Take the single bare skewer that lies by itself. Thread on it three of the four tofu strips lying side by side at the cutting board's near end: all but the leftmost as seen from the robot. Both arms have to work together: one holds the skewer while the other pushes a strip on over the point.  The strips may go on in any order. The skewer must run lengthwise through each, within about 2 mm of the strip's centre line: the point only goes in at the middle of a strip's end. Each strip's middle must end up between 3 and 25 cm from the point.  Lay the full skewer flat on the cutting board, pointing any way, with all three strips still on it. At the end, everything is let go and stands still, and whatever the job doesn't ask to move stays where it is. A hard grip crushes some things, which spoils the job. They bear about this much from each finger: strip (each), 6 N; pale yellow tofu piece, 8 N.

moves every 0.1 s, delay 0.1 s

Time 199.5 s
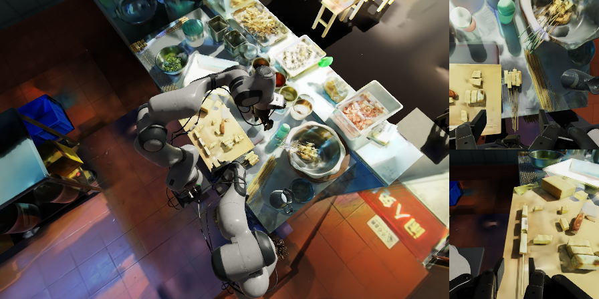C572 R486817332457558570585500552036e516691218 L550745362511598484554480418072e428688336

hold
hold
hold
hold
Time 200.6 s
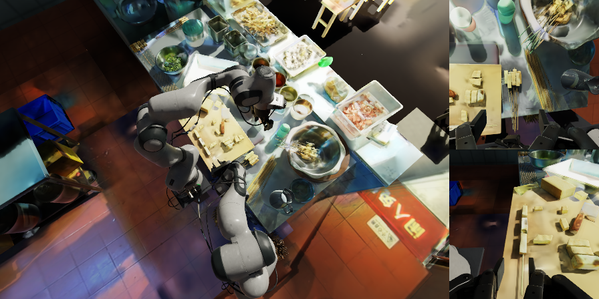C572 R486818332457558570585500552036e516691218 L550745362511598484554480418072e428688336

done
